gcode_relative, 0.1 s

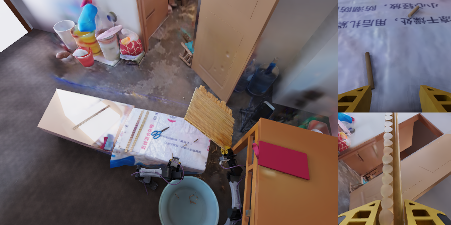R 487 -68 520, 52 76 38, 14 -52 84, 17. L 234 231 344, 83 20 -52, 22 -97 -2, 45. Camera -134 70 1772, 45 28 -85, 52 -85 0

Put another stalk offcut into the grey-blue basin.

T1 G91 G1 X0.0 Y0.0 Z0.0 A0.0 B0.0 C0.0 S0.0
T2 G91 G1 X1.2 Y2.1 Z0.4 A-0.1 B-0.1 C0.5 S46.2
